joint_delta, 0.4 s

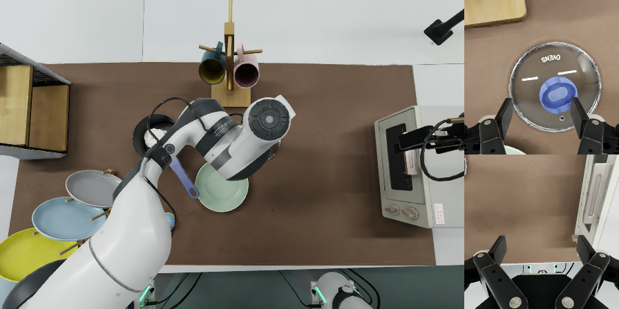R joints 1 -1 -3 -94 -1 86 2, 519 -413 322, -13 -2 -99, -2 -100 2, 88. L joints -36 40 -14 -69 16 119 -39, 617 -81 109, 18 -5 -98, -15 -99 2, 66. Camera 458 -4 749, 12 0 -99, -1 -100 0

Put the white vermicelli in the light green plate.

L528397526378473488386499
